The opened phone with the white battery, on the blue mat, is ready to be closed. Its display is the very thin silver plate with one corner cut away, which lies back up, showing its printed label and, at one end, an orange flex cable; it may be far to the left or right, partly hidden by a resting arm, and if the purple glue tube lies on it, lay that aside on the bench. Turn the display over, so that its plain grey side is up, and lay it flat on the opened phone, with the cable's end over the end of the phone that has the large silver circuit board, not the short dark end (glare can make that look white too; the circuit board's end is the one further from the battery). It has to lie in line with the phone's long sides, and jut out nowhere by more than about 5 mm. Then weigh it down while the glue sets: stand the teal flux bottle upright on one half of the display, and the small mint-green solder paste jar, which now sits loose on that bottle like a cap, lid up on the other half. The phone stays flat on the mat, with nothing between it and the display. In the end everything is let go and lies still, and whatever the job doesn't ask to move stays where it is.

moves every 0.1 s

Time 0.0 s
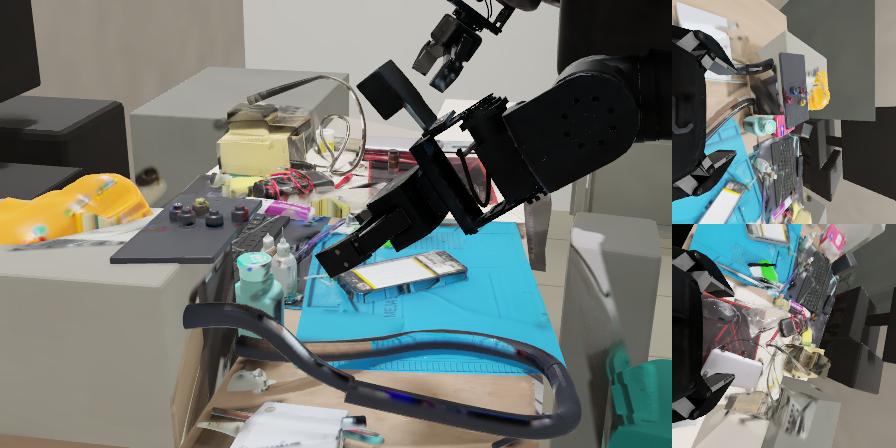C521 R540590631444583493484498599107e632544581 L503594469425560528535501594107e619530428

R505500509500501497487
R510500517500502495487
R516500532501504491490
R521501540501505488500
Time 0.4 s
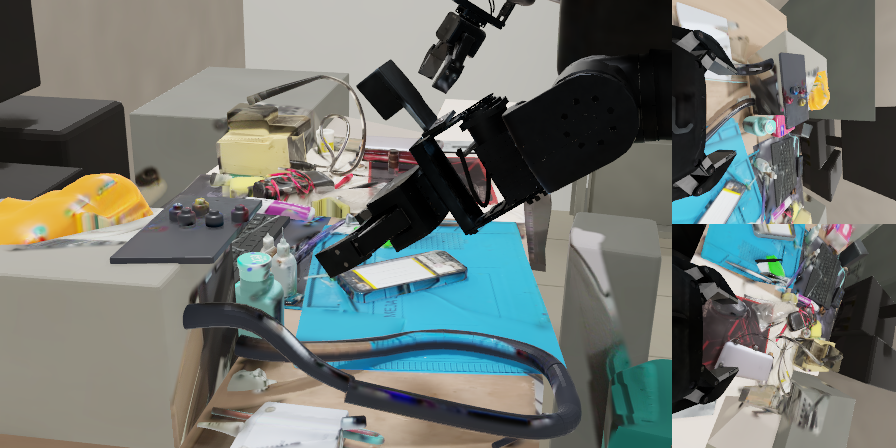C521 R545591639452588494488500599094e632542588 L503594469425560528535501594107e619530428

R526505551501506485500e495483545
R530509557501507483500
R531515559501507482500
R530519557501507482500
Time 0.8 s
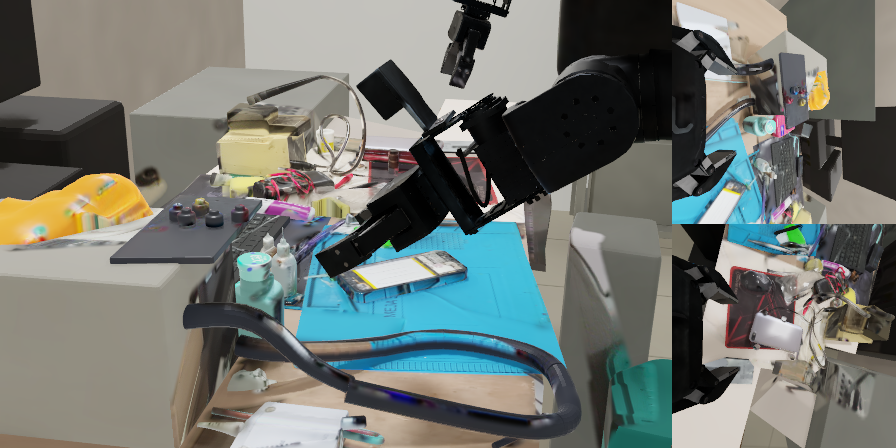C521 R558596660474597498498501600094e628535605 L503594469425560528535501594107e619530428

R527523550500507483500
R523523544501506485500
R517520535501505488500
R514517529500504490500
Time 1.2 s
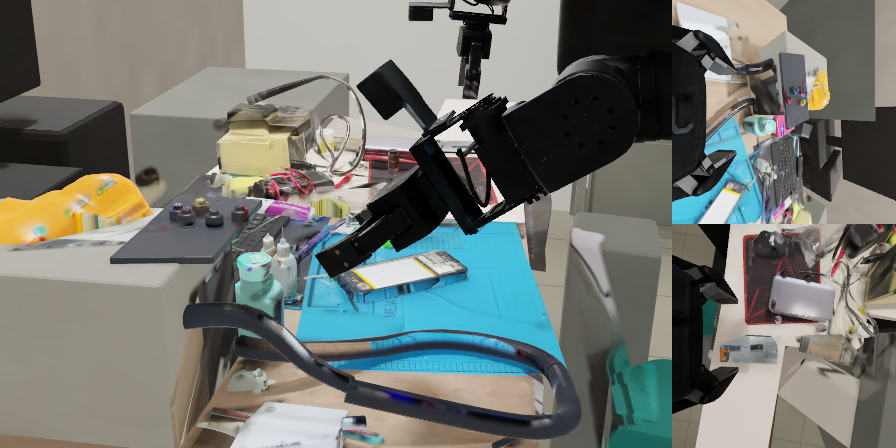C521 R567605675492600500506501600094e620531616 L503594469425560528535501594107e619530428

R509512522500503493500
R506509517501502495500
R502504509
R500501503
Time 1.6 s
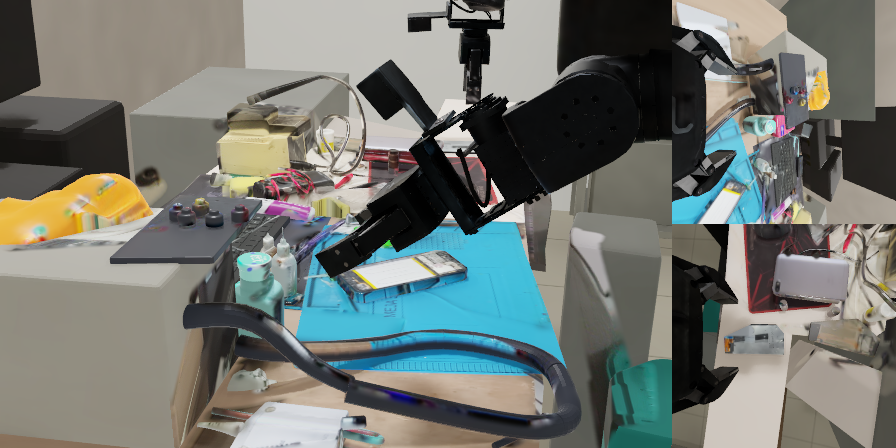C521 R570609681500600500509500600094e614530620 L503594469425560528535501594107e619530428

hold
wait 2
R500509502
R500518503
R500531501
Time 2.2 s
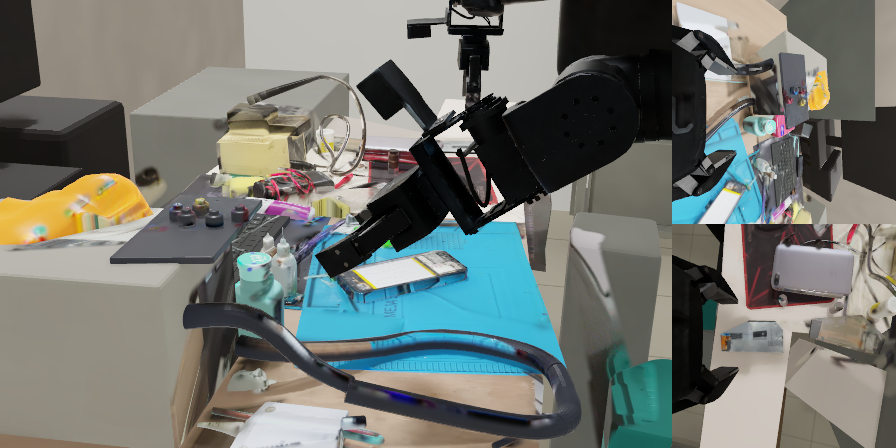C521 R570613683501600501508499600094e612532619 L503594469425560528535501594107e619530428

R499540501
R499541500
R497536499
R497526498
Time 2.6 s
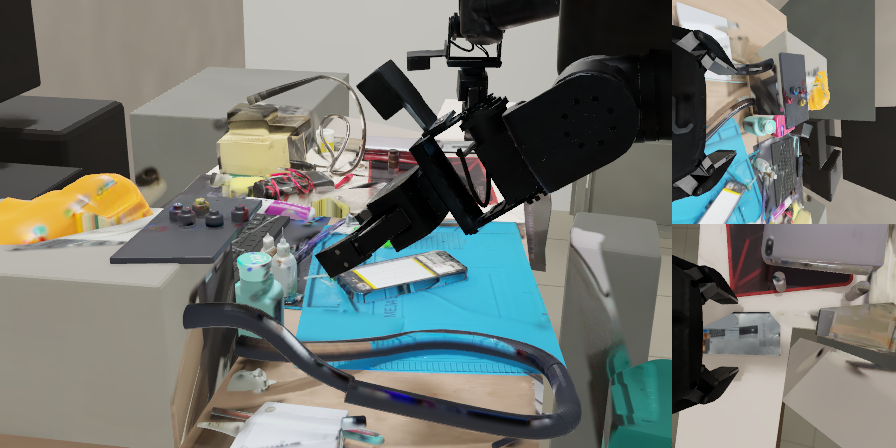C521 R571628684501600501508499600094e604535618 L503594469425560528535501594107e619530428

R497519497
R498513498
R498509497
R498505498
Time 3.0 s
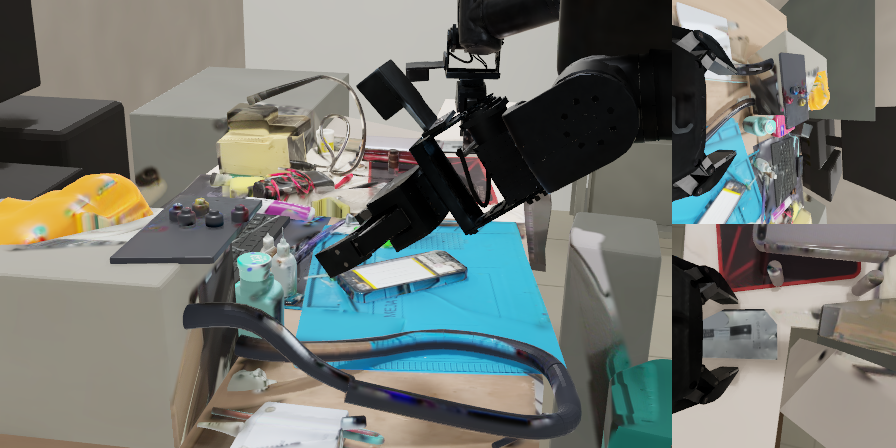C521 R570632684500600501509499600094e600536618 L503594469425560528535501594107e619530428

R499503498
R500501498
R500501498
R499501498
R499501498
hold
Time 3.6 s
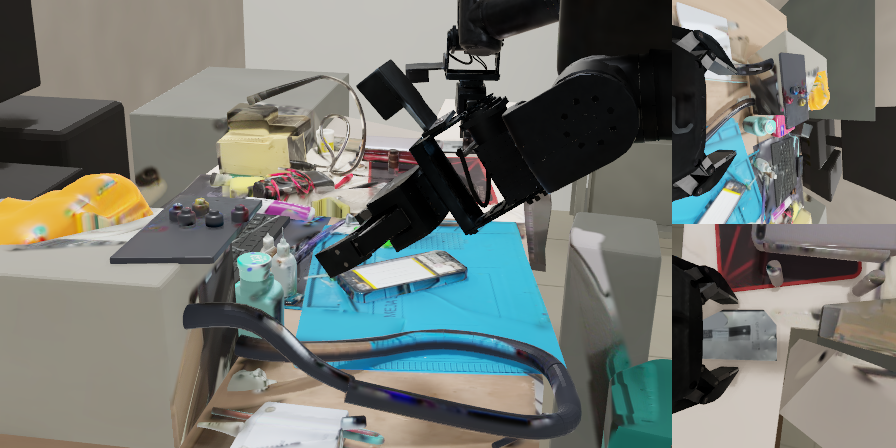C521 R570633684500600500509499600094e600537618 L503594469425560528535501594107e619530428

hold
hold
hold
R500500500500501500468
R500500500500501500468
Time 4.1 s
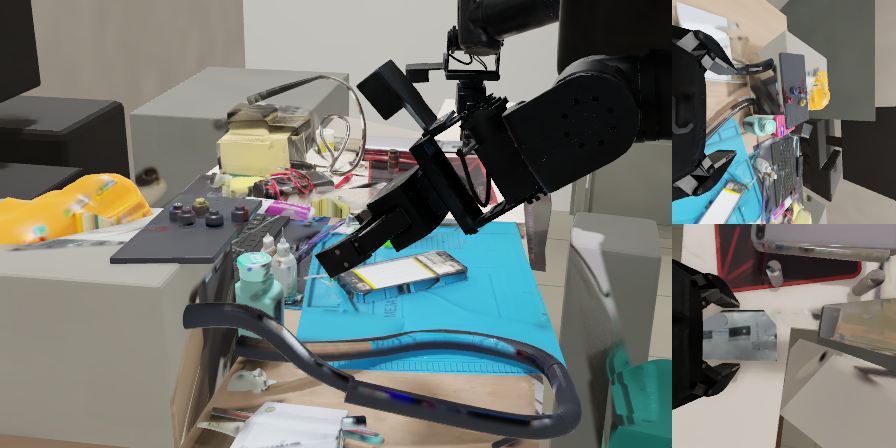C521 R570633684500600500509500600081e600537618 L503594469425560528535501594107e619530428

R499500500500500500477
R501502499500500500486
R501502499499500500486
R501502499499500500486
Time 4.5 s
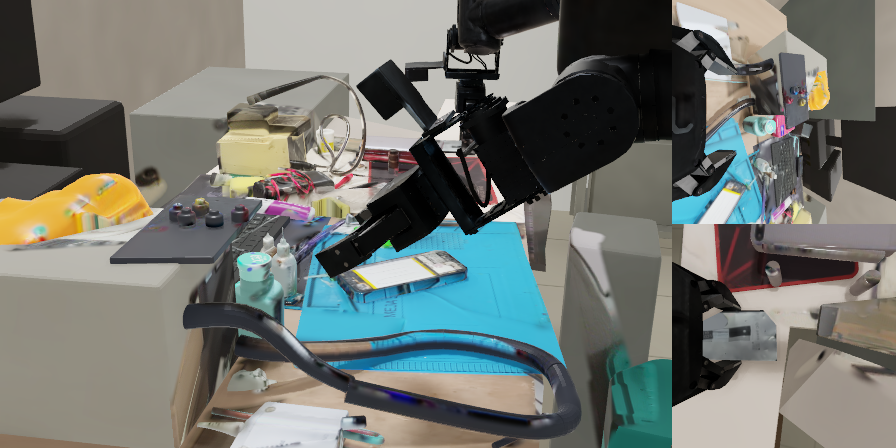C521 R570633684500600500509500600077e600536618 L503594469425560528535501594107e619530428

hold
hold
hold
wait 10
R501494499 L500498503499502504488
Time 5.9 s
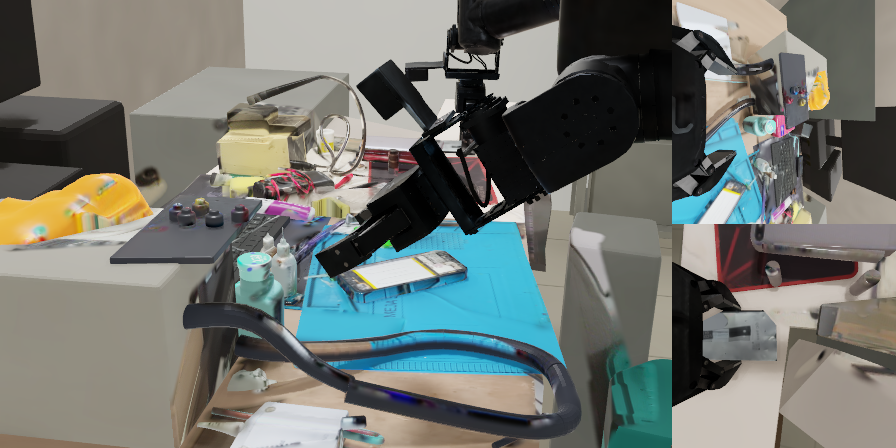C521 R570632684500600500509500600077e600536618 L502593469424559528536501593106e619529427

R501487499 L501497505498505507488
R499472495 L504498508496508511491e492490471
R498462492499500500490 L504497511495510514500e488490466
R493457477494498503490 L506497515493514517500
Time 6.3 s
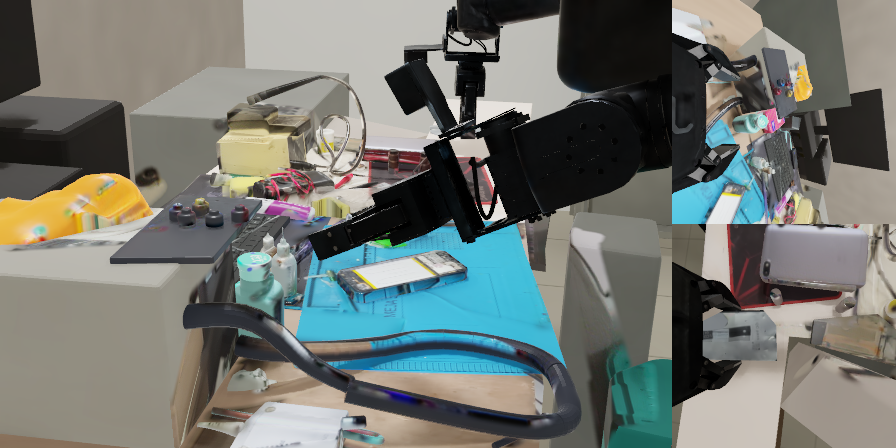C521 R568622679499600496510504599077e608535617 L502590473418545535545515588095e616527419

R490455464488496506490 L506496516493514519500
R489457455486496507490 L506496516493514520500
R489458452486496506490 L504495517493515521500
R486463446486496506490 L503494517493515521500
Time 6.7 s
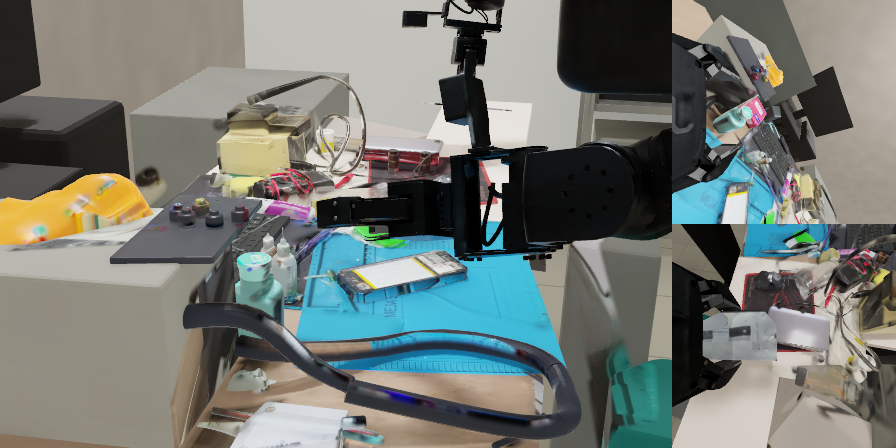C521 R562605659490596475503526597077e619532616 L504587480416523549554539574095e610528414

R485467445486496507490 L502494516493515522500
R484473441485496507490 L502494516493515522500
R484476440485497507490 L501494515493514521500
R482481437484497507490 L501492515493514522500
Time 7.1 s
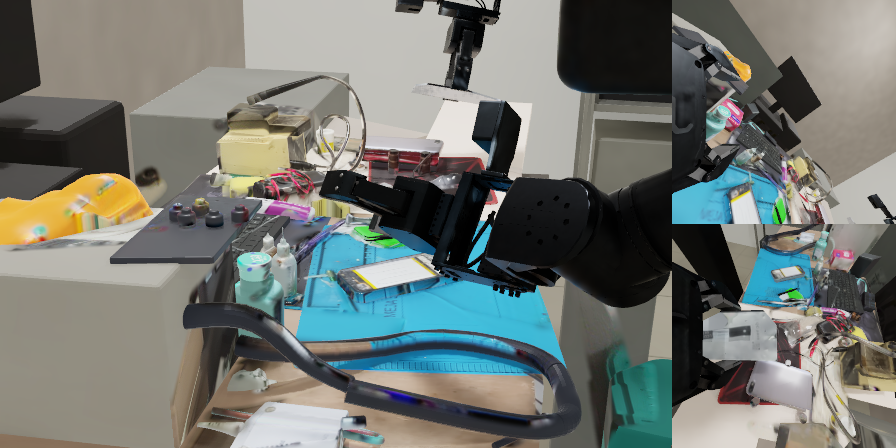C521 R555594635482587454495546588077e624532613 L506584486424503565552563558095e601533411

R482484437484496507490e506502494 L501492516493515522500
R481487435484496507490e504504493 L501492516493515522500
R483488438486496506490 L501491515493514522500
R482489435485496507490 L500491515493514522500
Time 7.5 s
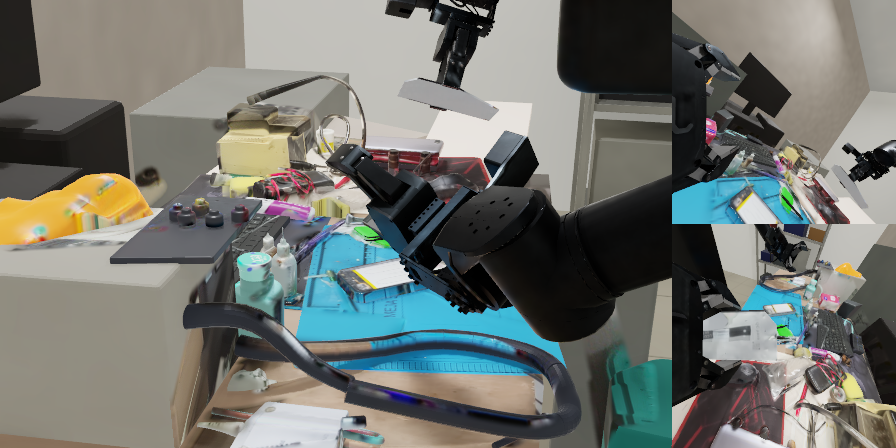C521 R548589608477572435485564576077e624536608 L508580493441488580538583540095e590537409

R480488434484496507490 L500491516493515523500
R480488434484497507490 L500491516493515523500
R479487433484497508490 L500491516493514522500
R480487434484497508490e492517477 L501490516493514522500
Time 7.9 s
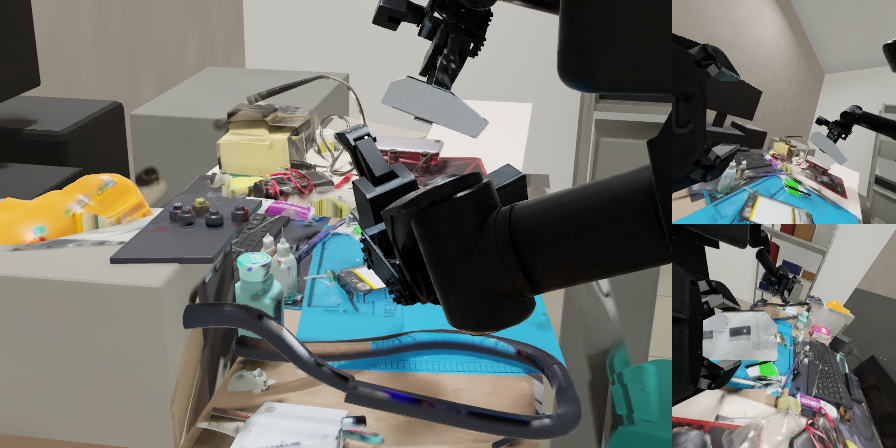C521 R540585581474553419475577558077e622544598 L509577499465482592515596524095e579540407

R480487434484496507490e490516476 L502489516494515523500
R481488437485496507490 L502489516494515523500
R480488434484496508490 L501490517493515522500
R480487434484497507490 L501489517493515522500
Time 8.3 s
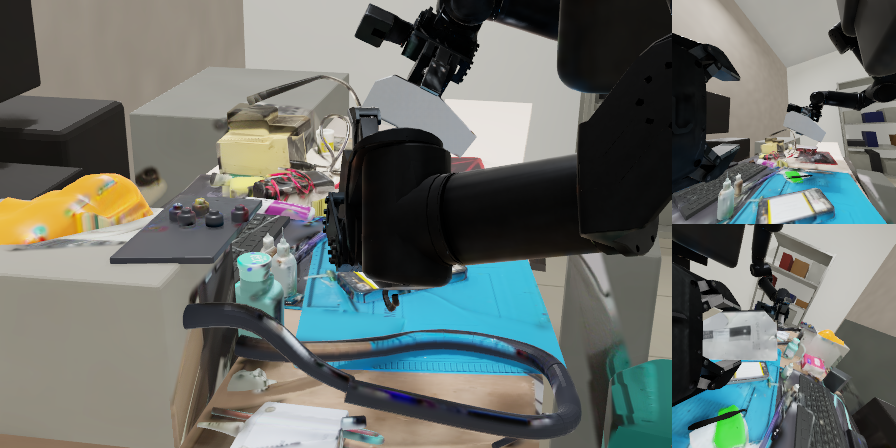C521 R532580555474531409464585539077e617550586 L510574506491485598488598514095e569540407

R480488434484497507490 L502489516494515523500
R482489440485497507490 L502490515495514521500
R485490445486497505490e488507479 L501491514495512519500
R487492455489497504490e490504488 L501492512495510515500
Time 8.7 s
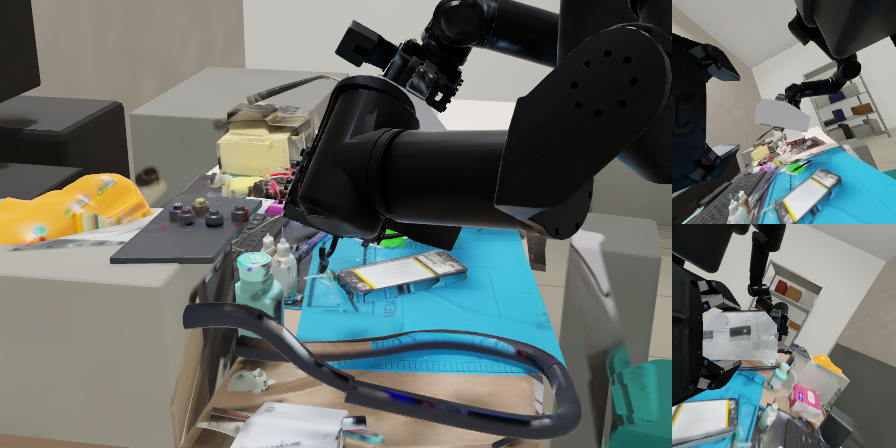C521 R526576534475511404456587522077e613554575 L512572511511493599465593511095e560540407

R490494464492497504490 L502493509496509513500
R492495473493498503490 L501495507497507510500
R494496478494499502490 L501495506498505508500
R497499489e498500505 L501498503499503504500
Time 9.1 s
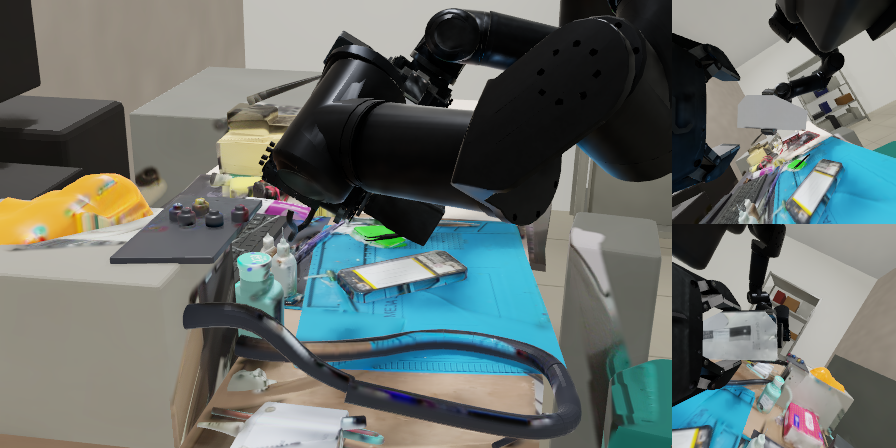C521 R522575522477501403451587512077e610555570 L512570514521500598452587510095e554539407

R499499496e499500509
R501503503
R500501502
R501501501
R501502501
hold
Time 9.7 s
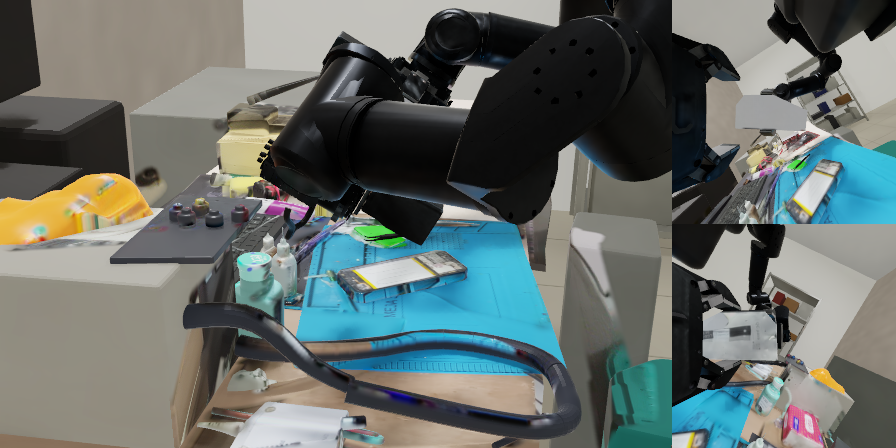C521 R522574521477500403451587511077e610555572 L512570514522500597451587511095e554540407

hold
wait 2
L501499510
L503499519501500501500
L505498529
